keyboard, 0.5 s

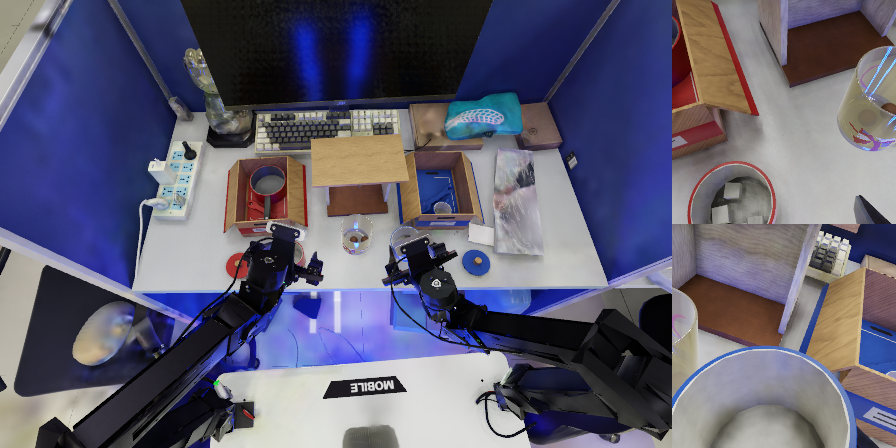R 154 730 303, -24 34 91, 92 -22 32, 70. L -102 696 278, 23 59 77, 95 1 -30, 88. Camera 833, -1 90 44, 100 2 0

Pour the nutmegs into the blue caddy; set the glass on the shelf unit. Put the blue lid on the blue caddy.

R> d23 f70 s3 k1 e5 j7 x14 L> d108 f31 w4 i1 q1
